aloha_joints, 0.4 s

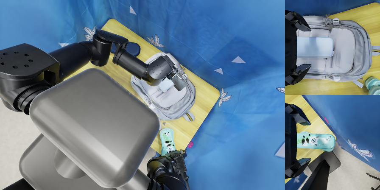R joints 64 -7 -4 -146 -99 -40 -80, 57 -323 126, -2 -7 -100, -81 59 -3, 107. L joints -47 13 -86 -94 -36 71 -81, 380 -3 119, 2 0 -100, -99 16 -2, 106. Camera 138 -40 893, 10 8 -99, 64 -77 0
[-0.820, 0.235, -1.493, -1.643, -0.622, 1.242, -1.420, 1.00, 1.111, -0.116, -0.062, -2.543, -1.724, -0.691, -1.404, 1.00]

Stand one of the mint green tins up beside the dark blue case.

[-0.820, 0.235, -1.493, -1.642, -0.622, 1.242, -1.420, 1.00, 1.093, -0.195, -0.048, -2.522, -1.807, -0.815, -1.398, 1.00]
